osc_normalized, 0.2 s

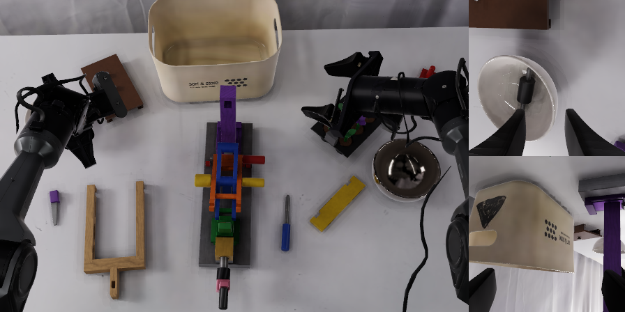R 524 -172 164, 46 69 -56, -86 50 -9, 84. L 500 264 112, 39 20 -90, -80 -40 -44, 30. Camera -3 -4 968, 45 -1 -89, -3 -100 0

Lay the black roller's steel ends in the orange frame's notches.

[0.000, 0.000, 0.000, 0.000, 0.000, 0.000, -0.70, 0.046, 0.079, -0.044, -0.004, 0.038, -0.076, 0.42]
